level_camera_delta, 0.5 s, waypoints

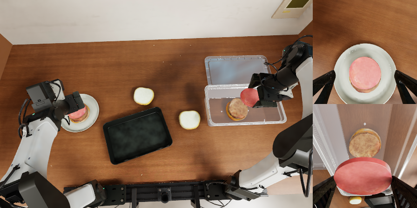R 372 630 280, -18 98 1, -1 1 -100, 81. L -363 666 271, -22 81 55, 93 -1 38, 92. Camera 789, -1 93 37, 100 1 0

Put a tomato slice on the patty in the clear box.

R496518505501489500496 L500500500499500499501
